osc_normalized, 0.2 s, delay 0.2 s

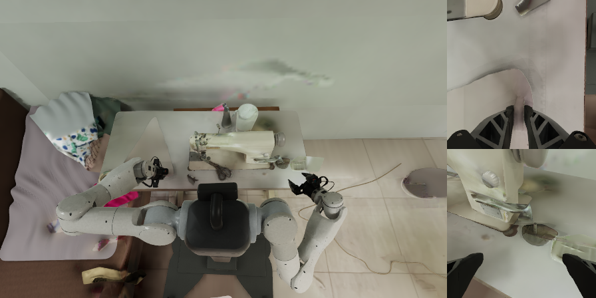R 260 -391 130, 75 35 -57, 42 -91 -1, 82. L 333 311 49, 25 -20 -95, -97 1 -26, 9. Camera -167 -18 1246, 48 -1 -88, -2 -100 -1

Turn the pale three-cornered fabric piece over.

[0.000, 0.000, 0.000, 0.000, 0.000, 0.000, -1.00, 0.017, -0.016, 0.005, -0.051, -0.014, 0.043, 1.00]
